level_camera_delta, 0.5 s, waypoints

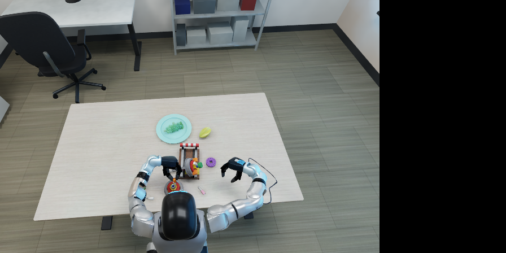R 188 1064 397, -50 55 -67, -82 -6 56, 40, tips -56 57 113, -53 105 120, -62 49 36. L -91 1055 392, 21 69 -69, 98 -12 18, 10, tips 0 73 121, 0 91 127, 42 42 54. Camera 1215, -1 83 56, 100 1 0

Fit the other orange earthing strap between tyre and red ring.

R509500502498503493505t500501500i500499500 L498524516545516507490i500500500
